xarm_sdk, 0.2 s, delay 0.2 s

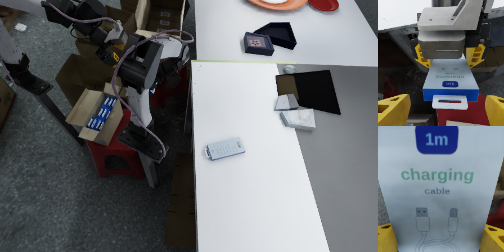R 224 -186 120, -23 71 -67, 95 30 0, 66. L 206 -113 221, 23 -68 -70, -95 -31 -2, 66. Camera -275 -604 865, 46 17 -87, 47 -88 7
right.set_servo_cartesian([224.2, -185.6, 119.6, -179.8, -47.9, 107.6])
right.set_gripper_position(596)
left.set_servo_cartesian([206.0, -113.4, 220.6, -178.7, -45.6, -73.0])
left.set_gripper_position(598)

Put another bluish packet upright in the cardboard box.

right.set_servo_cartesian([224.4, -185.7, 119.7, -180.0, -47.9, 107.6])
right.set_gripper_position(552)
left.set_servo_cartesian([203.9, -116.7, 186.3, -180.2, -41.9, -72.0])
left.set_gripper_position(609)
